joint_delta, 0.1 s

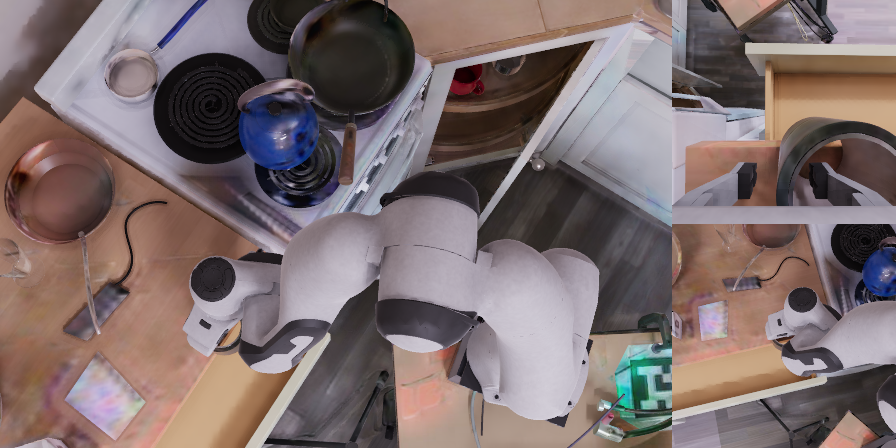R joints 4 26 8 -135 -9 160 -105, 492 117 46, 0 0 -100, 18 98 0, 45. Camera 233 260 1569, 9 -23 -97, -92 -38 0

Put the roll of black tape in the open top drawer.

R500504499503496501504501
